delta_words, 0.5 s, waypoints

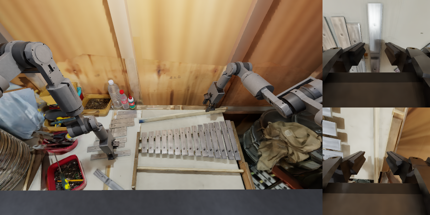R 304 829 619, -10 99 8, -15 -9 98, 49. L -277 889 326, 0 100 1, 13 1 -99, 46. Base. Camera 931, 0 81 59, 100 0 0

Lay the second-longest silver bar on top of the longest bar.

R right 0 tipaway 0 L right 1 down 7 away 3 tipaway 0 close 10 B500500500
